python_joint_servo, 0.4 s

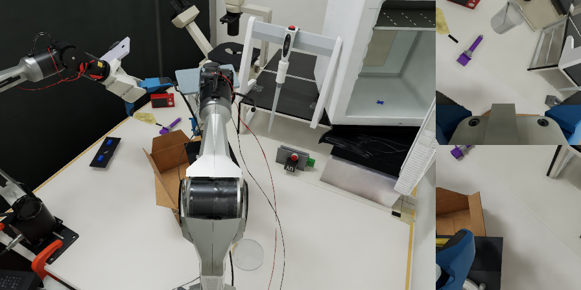R joints 26 91 -90 4 58 124, 376 -50 224, 41 39 -83, 69 -72 0, 28. L joints -14 84 -76 -2 46 86, 425 163 220, 66 -24 -71, 41 -68 61, 45. Camera -208 -416 820, 63 35 -69, 48 -88 -1
right.servo_j([0.462, 1.580, -1.572, 0.064, 1.016, 2.159])
right.gripper.move(0.028)
left.servo_j([-0.241, 1.463, -1.328, -0.036, 0.808, 1.497])
left.gripper.move(0.045)

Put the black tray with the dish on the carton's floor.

right.servo_j([0.582, 1.650, -1.699, 0.074, 1.016, 2.157])
right.gripper.move(0.015)
left.gripper.move(0.046)
